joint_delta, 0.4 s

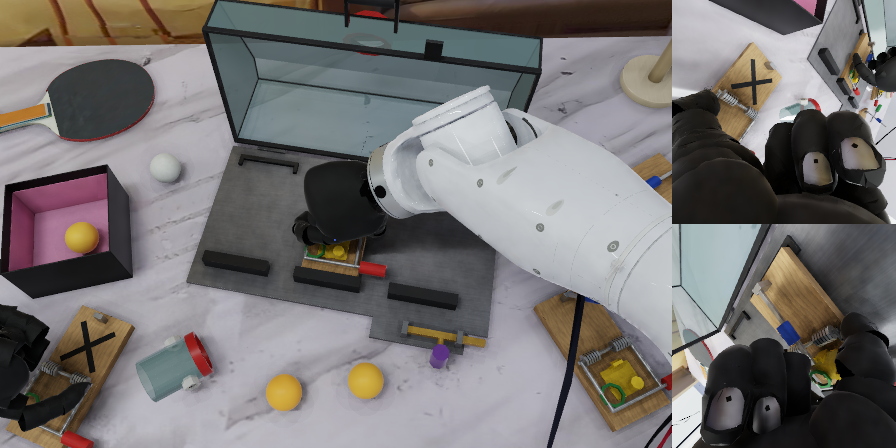R joints -35 -79 10 -45 -111 -36 -31, 537 22 37, 40 -8 -91, -18 -98 1, 63, tips -74 -91 192, -62 -172 207, -50 -116 104, -25 -109 113, -14 -107 107. L joints 38 -11 0 -86 133 4 68, 334 327 88, 41 -14 -90, -34 -94 -1, 73, tips -45 93 214, -30 181 219, -23 116 122, -2 109 119, 11 106 111. Camera 158 -5 698, 47 4 -88, 2 -100 -4

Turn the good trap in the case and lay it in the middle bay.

R496505501488504496507457t501500500i500500500m500500500r500500500 L500500500500500500500503t500500500i500500500
